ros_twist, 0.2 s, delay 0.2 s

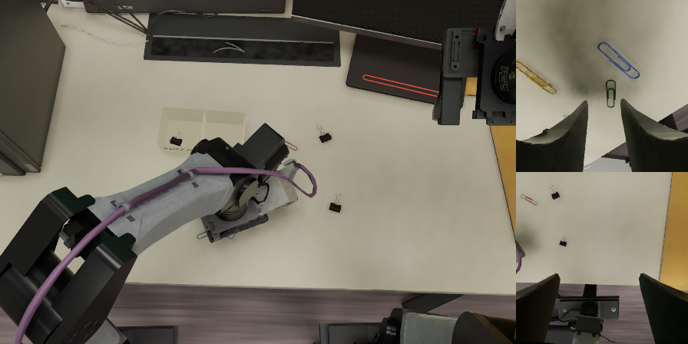R 273 -271 318, 50 -1 -86, 0 -100 1, 87. L 208 66 23, 4 1 -100, -93 -37 -4, 34. Camera 2 11 818, 35 -3 -93, -2 -100 3

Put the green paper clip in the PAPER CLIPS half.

right_twist: {linear: {x: 0.000, y: 0.000, z: 0.000}, angular: {x: 0.00, y: 0.00, z: 0.00}}
right_gripper: {position: 0.087}
left_twist: {linear: {x: -0.003, y: -0.003, z: -0.003}, angular: {x: 0.01, y: 0.01, z: 0.03}}
left_gripper: {position: 0.035}
